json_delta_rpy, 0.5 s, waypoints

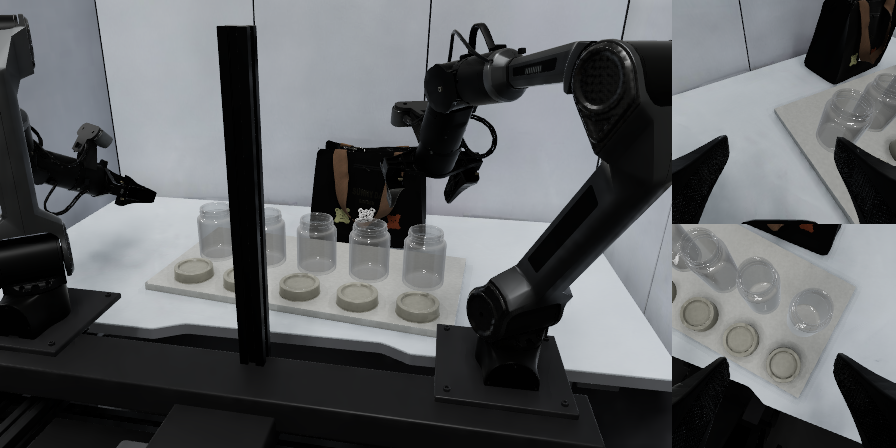R 233 -192 213, 47 20 -86, 39 -92 0, 89. L 358 349 149, 72 -55 -43, -60 -80 1, 93. Camera -576 -188 487, 92 14 -38, 16 -99 1

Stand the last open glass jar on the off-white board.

{"done": true}
